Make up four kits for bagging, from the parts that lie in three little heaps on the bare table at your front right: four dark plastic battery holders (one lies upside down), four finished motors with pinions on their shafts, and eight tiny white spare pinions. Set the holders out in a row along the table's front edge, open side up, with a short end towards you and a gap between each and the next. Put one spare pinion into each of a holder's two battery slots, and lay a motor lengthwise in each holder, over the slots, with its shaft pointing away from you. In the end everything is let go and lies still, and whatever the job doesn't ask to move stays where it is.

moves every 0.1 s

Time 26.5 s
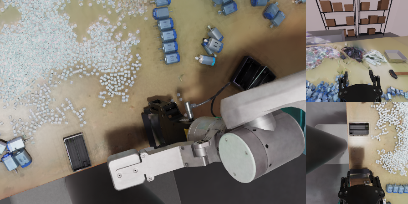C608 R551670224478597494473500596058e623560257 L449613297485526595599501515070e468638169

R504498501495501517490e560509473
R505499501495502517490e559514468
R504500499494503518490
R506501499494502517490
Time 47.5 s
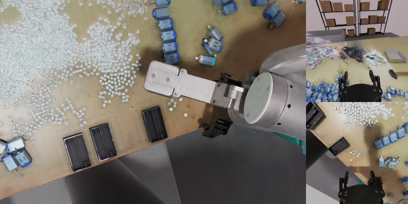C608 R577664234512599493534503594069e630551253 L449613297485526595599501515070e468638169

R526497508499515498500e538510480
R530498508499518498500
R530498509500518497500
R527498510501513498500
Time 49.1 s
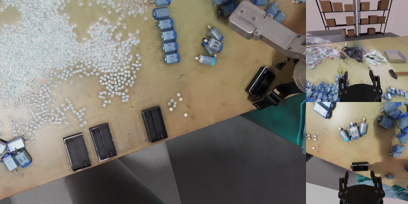C608 R604665242515598487565500576069e659560231 L449613297485526595599501515070e468638169

R502500502
hold
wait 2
R502513500500497500500
R505525498500494500500
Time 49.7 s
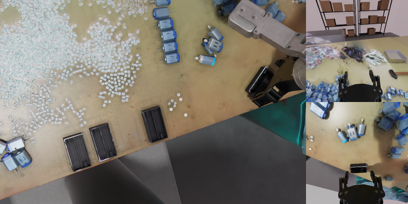C608 R605668243515598489563499578069e659561231 L449613297485526595599501515070e468638169

R504521494499496500500
R502513494
R501510498
R500506499499500500481
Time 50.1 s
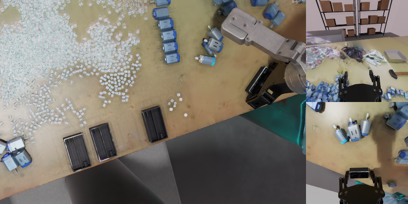C608 R606673242515598488561500579066e658563232 L449613297485526595599501515070e468638169

R500502498499500500481
R500500499500500500486
R500500499500500500492
R500500500500499500492
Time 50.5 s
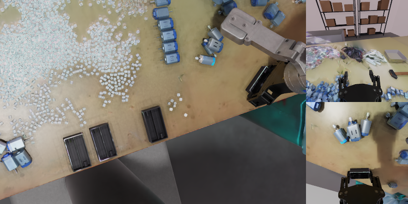C608 R606673242515598488561500579058e658563232 L449613297485526595599501515070e468638169

R499500500500499500492
R499494499
R500488499
R499479501
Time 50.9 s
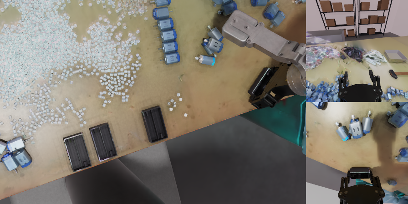C608 R607670241516598487561501579058e659563231 L449613297485526595599501515070e468638169

R499473503
R498482505
R498493505
R500498502
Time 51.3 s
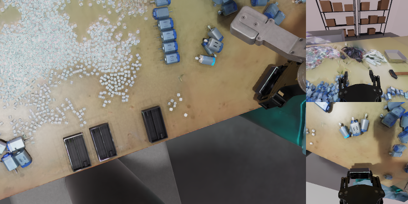C608 R606665242515598488561500579058e660561229 L449613297485526595599501515070e468638169

hold
hold
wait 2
R486499496500498500490
R472499492500496500490
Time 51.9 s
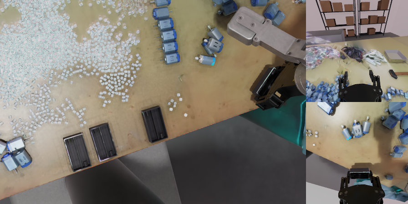C608 R603665241515598488561500580058e658560231 L449613297485526595599501515070e468638169

R464498490500492501490
R464498490500489501490
R467499490500489500490
R467499490500487500490
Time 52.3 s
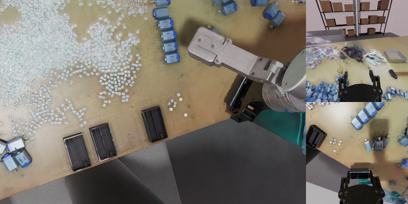C608 R589664237515598490550501587058e646558244 L449613297485526595599501515070e468638169

R465499489500485501490
R470499490500486501490
R470499490500486501490
R467499490500484500490e452491525
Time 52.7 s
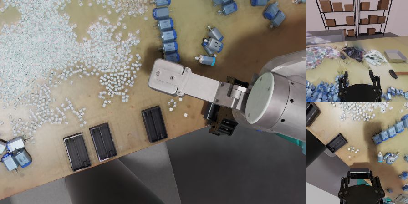C608 R577663232515599493532501595058e632558253 L449613297485526595599501515070e468638169

R473499492501487500490e457489520
R473498495501486500490
R469498492500484500490
R475499494500488500490e460490510
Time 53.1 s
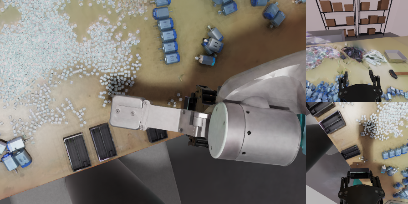C608 R566662229516599497513501599058e615555259 L449613297485526595599501515070e468638169

R476500492500487500490e456487507
R471499496502483500490
R467498493502482499490
R467499492501484499490e450490499
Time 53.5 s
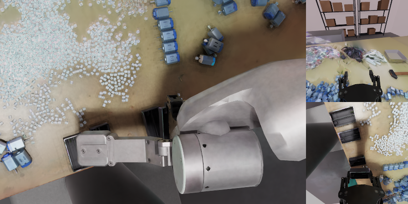C608 R555662225517599501492500600058e598552260 L449613297485526595599501515070e468638169

R470500491500488500490e453488496
R472500495501492500490
R480510497501494500490
R487517498500495500490
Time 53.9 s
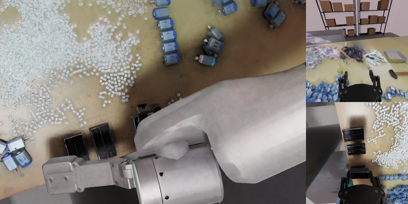C608 R545663223516599504480499598058e585551258 L449613297485526595599501515070e468638169

R494519496499496499490e482511499
R495516496499497499490e484507498
R496512499
R497510499500498499490
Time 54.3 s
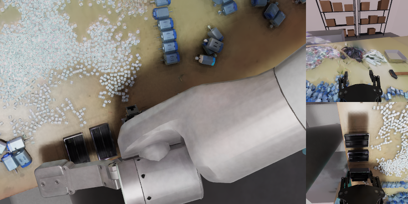C608 R543669222516599504476500597058e580555258 L449613297485526595599501515070e468638169

R498509498
R498508498500498500490
R497508499
R497508499500499500490
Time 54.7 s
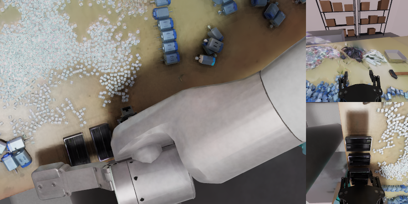C608 R542672222516599505473500596058e578557258 L449613297485526595599501515070e468638169

R498507499
R500504499
hold
hold
hold
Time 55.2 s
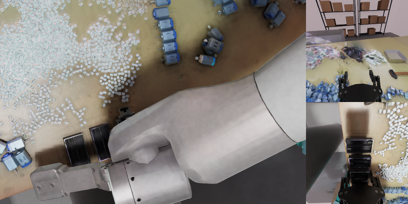C608 R542673221516599505473500596058e578558258 L449613297485526595599501515070e468638169

R500501500500500500514
R500501500500500500513
R506490501500500500510
R511479503
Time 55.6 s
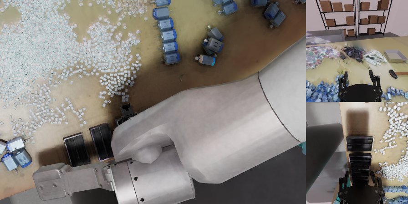C608 R543671222517598504473500596069e580557258 L449613297485526595599501515070e468638169

R521483506499500505500
R528494508498500509500
R535500505497501507460
R533502503497501506460e550495500
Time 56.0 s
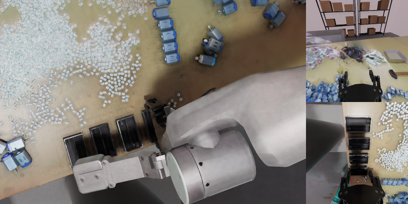C608 R553669225506600502472499596049e598554260 L449613297485526595599501515070e468638169

R528503503498501505460e541495497
R526502505499501502473
R520502503499501501484
R516502503499501501493
